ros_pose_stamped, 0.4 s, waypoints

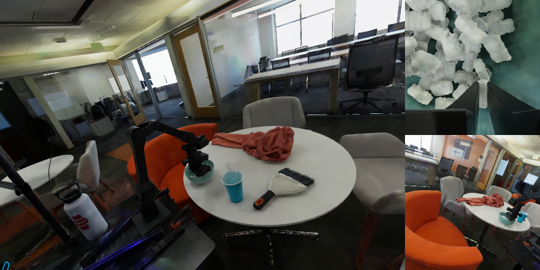R 299 7 44, -2 1 -100, -2 -100 -1, 5. Camera -70 -669 589, 53 76 -38, 73 -63 -25
pose: {position: {x: 0.2991, y: 0.0066, z: 0.0443}, orientation: {x: -1.000, y: 0.009, z: 0.012, w: 0.003}}
gripper: {position: 0.0049}

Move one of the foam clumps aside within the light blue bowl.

pose: {position: {x: 0.2997, y: 0.0070, z: 0.0968}, orientation: {x: -1.000, y: 0.009, z: 0.012, w: 0.003}}
gripper: {position: 0.0000}
